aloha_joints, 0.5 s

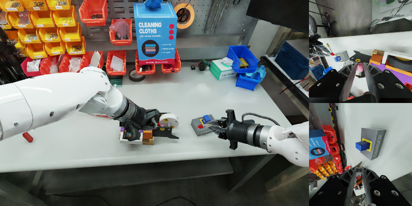R joints 66 -63 -117 -118 -152 30 35, 465 -245 111, 68 51 -53, -54 -13 -83, 11. L joints 130 65 -125 -96 -3 -39 -13, 467 -18 139, 16 -51 -84, 15 86 -50, 14. Camera 96 17 658, 68 -8 -73, -12 -99 0
[2.266, 1.133, -2.187, -1.674, -0.050, -0.676, -0.221, 0.16, 1.156, -1.091, -2.047, -2.052, -2.654, 0.527, 0.619, 0.14]

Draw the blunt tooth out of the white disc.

[2.266, 1.133, -2.187, -1.674, -0.050, -0.676, -0.221, 0.00, 1.047, -1.135, -2.163, -1.823, -2.273, 0.963, 0.233, 0.00]
